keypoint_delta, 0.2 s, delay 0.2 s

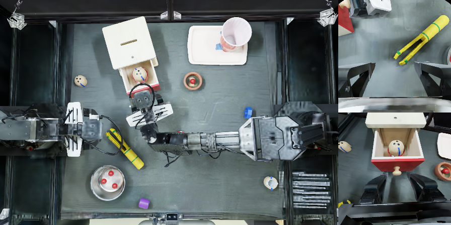R -93 799 117, -21 65 73, 96 -2 30, 54. L -238 717 2, 41 91 1, 2 0 -100, 63. Camera 849, -1 100 8, 100 1 0

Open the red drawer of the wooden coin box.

R493404523498516482507518485 L500500500500500500500500500
